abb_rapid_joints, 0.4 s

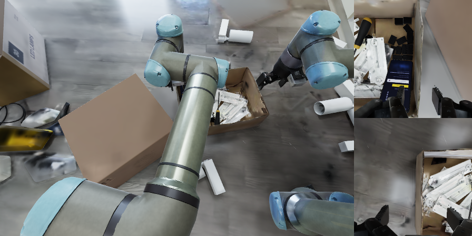R joints 72 -91 108 -109 -89 -9, 493 -321 211, 3 2 -100, 14 99 2, 88. L joints 57 -65 75 -101 -91 -24, 631 50 215, 0 0 -100, 15 99 0, 46. Camera 215 137 862, 39 -5 -92, -31 -95 -8
T_ROB_R: MoveAbsJ [71.7,-91.2,108.1,-108.9,-89.0,-9.5], vmax, fine, tool0;
T_ROB_R: g_MoveTo 87.6;
T_ROB_L: MoveAbsJ [56.8,-64.7,75.1,-101.0,-90.6,-23.8], vmax, fine, tool0;
T_ROB_L: g_MoveTo 45.9;

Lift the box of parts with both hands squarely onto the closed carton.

T_ROB_R: MoveAbsJ [74.0,-87.9,107.7,-110.1,-90.4,-6.7], vmax, fine, tool0;
T_ROB_L: g_MoveTo 46.2;
